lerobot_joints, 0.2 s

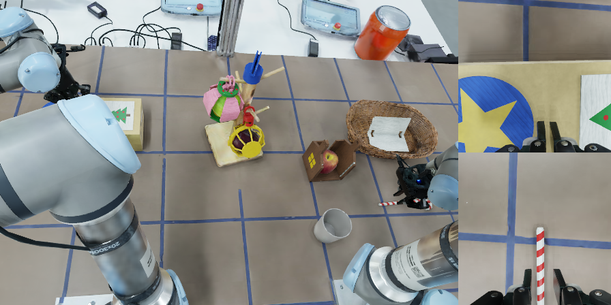R joints 47 -90 139 -139 -89 -137, 353 -516 51, 0 0 -100, 100 7 0, 25. L joints -63 -115 -91 -68 78 26, 623 481 133, 0 -21 -98, 3 -98 21, 8. Camera 1 199 954, 49 -16 -86, -8 -99 14
{"right_j1.pos": 47.1, "right_j2.pos": -90.5, "right_j3.pos": 138.6, "right_j4.pos": -138.7, "right_j5.pos": -88.8, "right_j6.pos": -136.5, "right_grip.pos": 29, "left_j1.pos": -63.1, "left_j2.pos": -114.6, "left_j3.pos": -91.3, "left_j4.pos": -68.4, "left_j5.pos": 78.5, "left_j6.pos": 25.8, "left_grip.pos": 9}

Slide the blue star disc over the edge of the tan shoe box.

{"right_j1.pos": 47.1, "right_j2.pos": -90.5, "right_j3.pos": 138.6, "right_j4.pos": -138.7, "right_j5.pos": -88.8, "right_j6.pos": -136.5, "right_grip.pos": 29, "left_j1.pos": -63.5, "left_j2.pos": -114.9, "left_j3.pos": -92.0, "left_j4.pos": -67.3, "left_j5.pos": 78.5, "left_j6.pos": 25.9, "left_grip.pos": 0}
